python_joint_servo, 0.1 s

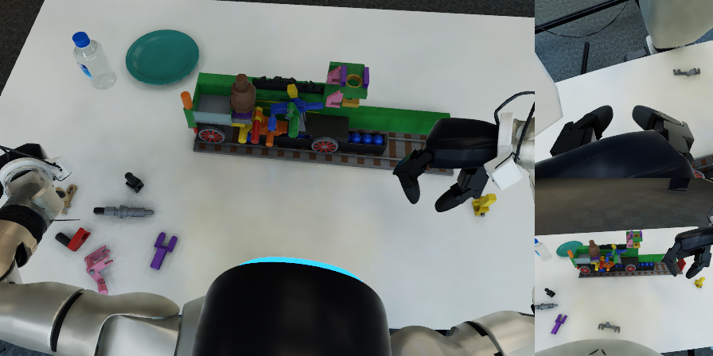R joints -71 -77 70 22 46 -54 67, 235 -181 205, -47 11 -88, 19 98 2, 24, tips -15 63 132, -15 95 129, -51 38 63. L joints -19 88 -53 12 -25 36 14, 239 440 60, 2 0 -100, 81 59 1, 30, tips 5 60 127, 6 98 133, 43 37 57. Camera -4 10 699, 44 6 -90, 14 -99 0
right.servo_j([-1.237, -1.346, 1.228, 0.378, 0.809, -0.946, 1.176])
right.gripper.move(0.024)
right.move_thumb(-0.015, 0.063, 0.132)
right.move_index(-0.015, 0.095, 0.129)
right.move_middle(-0.051, 0.038, 0.063)
left.servo_j([-0.327, 1.534, -0.930, 0.213, -0.435, 0.634, 0.242])
left.gripper.move(0.030)
left.move_thumb(0.005, 0.060, 0.127)
left.move_index(0.006, 0.098, 0.133)
left.move_middle(0.043, 0.037, 0.057)

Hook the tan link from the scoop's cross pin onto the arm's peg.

right.gripper.move(0.030)
right.move_thumb(-0.015, 0.064, 0.132)
left.servo_j([-0.318, 1.494, -0.940, 0.251, -0.422, 0.623, 0.263])
left.gripper.move(0.037)
left.move_thumb(0.005, 0.061, 0.127)
